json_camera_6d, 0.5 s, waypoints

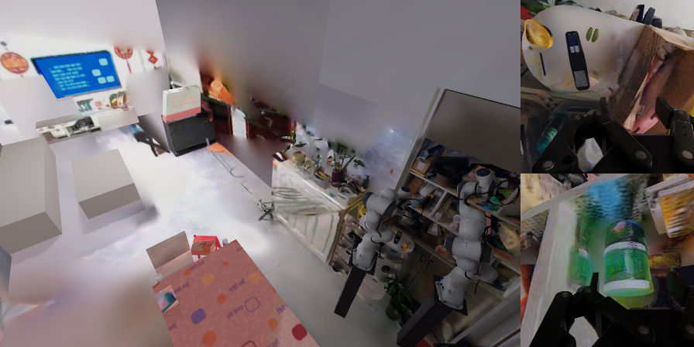R 1616 153 1683, 71 48 51, -17 -60 79, 83. L 1154 369 2123, 9 73 68, -71 -43 56, 64. Camera 1805, 0 -79 -61
{"right": {"position": [1.616, 0.153, 1.683], "rotation": [-0.681, 0.645, 0.346, -0.165, -0.597, 0.785], "gripper": 0.083}, "left": {"position": [1.154, 0.369, 2.123], "rotation": [-0.694, 0.538, -0.478, -0.714, -0.427, 0.556], "gripper": 0.064}}

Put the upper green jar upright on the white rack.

{"right": {"position": [1.632, 0.162, 1.688], "rotation": [-0.680, 0.644, 0.351, -0.162, -0.599, 0.784], "gripper": 0.084}, "left": {"position": [1.154, 0.368, 2.123], "rotation": [-0.693, 0.540, -0.477, -0.714, -0.425, 0.556], "gripper": 0.064}}
